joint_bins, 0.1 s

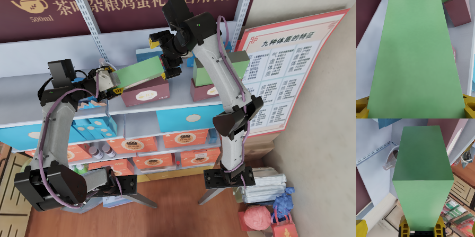R joints 29 109 138 -82 -18 97, 355 5 606, 34 54 -77, -77 -30 -56, 94. L joints 7 70 65 -37 48 72, 330 170 541, 59 -68 -44, -77 -31 -55, 56. Camera -141 -37 1093, 47 -2 -88, -7 -100 -2

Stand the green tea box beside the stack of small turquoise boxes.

130 129 119 138 129 129 255 128 128 128 128 128 128 38
